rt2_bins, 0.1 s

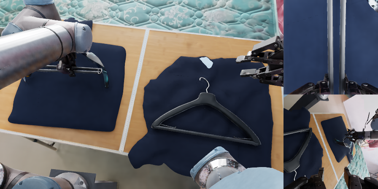R 386 -224 301, 21 77 -61, 39 50 77, 44. L 454 351 88, -22 -4 -97, 97 1 -23, 30. Camera 77 -2 782, 39 8 -92, 10 -99 -5

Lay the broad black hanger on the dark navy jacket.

0 128 128 128 128 128 128 127 128 128 128 128 128 128 238
